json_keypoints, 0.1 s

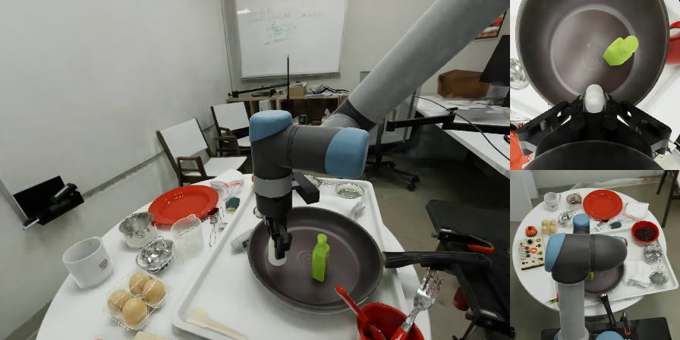R 550 23 90, 0 0 -100, -55 84 0, 37. Camera 443 386 473, 33 -83 -44, -94 -33 -8
{"arm": {"points": [550.6, 23.4, 210.2, 565.9, -0.9, 90.2, 534.6, 46.9, 90.1]}}

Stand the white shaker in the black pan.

{"arm": {"points": [522.6, 17.7, 192.7, 526.0, 8.0, 72.7, 518.3, 26.6, 72.7]}}
